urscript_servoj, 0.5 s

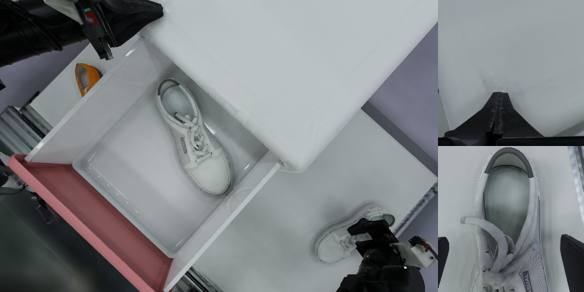R joints -18 113 80 -5 -6 -4, 509 -455 104, 77 -14 -63, -19 -98 -1, 88. L joints -9 101 137 -44 14 4, 457 192 508, 90 -40 -15, -41 -91 -2, 0. Camera 364 -12 870, 4 4 -100, 68 -74 0
servoj([-0.3179, 1.9759, 1.3911, -0.0838, -0.1099, -0.0749]) # right
rq_move(4) # right
servoj([-0.1644, 1.7614, 2.3861, -0.7710, 0.2519, 0.0662]) # left
rq_move(255) # left

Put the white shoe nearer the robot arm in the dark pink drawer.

servoj([-0.3124, 2.0443, 1.2997, 0.0684, -0.0940, -0.0679]) # right
rq_move(3) # right
servoj([-0.1590, 1.7802, 2.3665, -0.8228, 0.2555, 0.0625]) # left
